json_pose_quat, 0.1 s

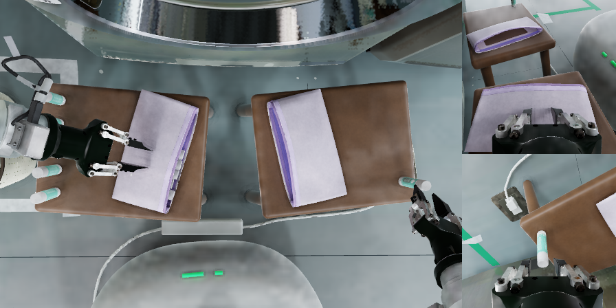R 359 -391 332, 49 -23 -84, 42 91 0, 36. L 424 113 287, -20 -68 -71, -96 29 0, 30. Camera 452 -2 956, -3 -6 -100, 0 -100 6
{"right": {"position": [0.359, -0.391, 0.332], "rotation": [0.274, 0.207, 0.937, -0.062], "gripper": 0.036}, "left": {"position": [0.424, 0.113, 0.287], "rotation": [0.306, 0.551, -0.741, 0.230], "gripper": 0.030}}

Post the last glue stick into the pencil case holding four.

{"right": {"position": [0.364, -0.392, 0.326], "rotation": [0.275, 0.206, 0.937, -0.061]}}
